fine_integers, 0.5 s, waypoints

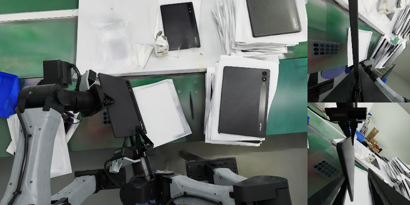R 173 67 172, 98 19 -10, 21 -79 58, 44. L 281 135 179, 11 -58 -80, 28 -76 59, 5. Camera 145 1 766, 20 -2 -98, -8 -100 0
17272,6692,17222,19623,8515,18916,4360,28060,13541,17904,24745,3956,240,520

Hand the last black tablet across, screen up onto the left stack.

15933,6510,16599,19749,8681,19015,5003,28237,13146,18738,24404,3711,415,0
